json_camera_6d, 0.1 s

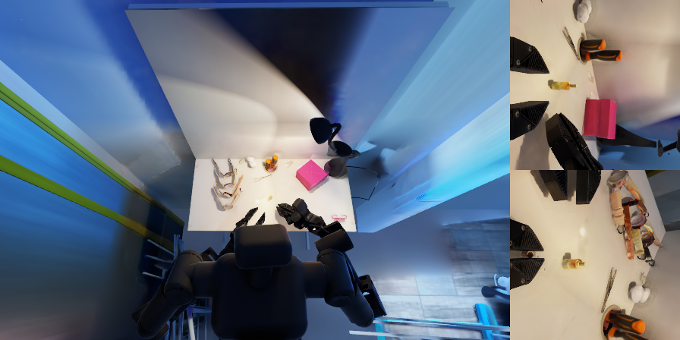R 117 178 1205, -58 -19 79, 67 -67 33, 8. L 22 196 1181, 57 -64 52, 82 52 -24, 34. Camera 1198, -1 -40 -92
{"right": {"position": [0.117, 0.178, 1.205], "rotation": [-0.466, -0.718, -0.517, 0.669, -0.668, 0.325], "gripper": 0.008}, "left": {"position": [0.022, 0.196, 1.181], "rotation": [0.114, -0.559, -0.821, 0.817, 0.523, -0.244], "gripper": 0.034}}

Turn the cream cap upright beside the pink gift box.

{"right": {"position": [0.130, 0.168, 1.193], "rotation": [-0.560, -0.728, -0.395, 0.664, -0.680, 0.311], "gripper": 0.000}, "left": {"position": [0.033, 0.183, 1.193], "rotation": [0.113, -0.560, -0.821, 0.817, 0.523, -0.244], "gripper": 0.034}}
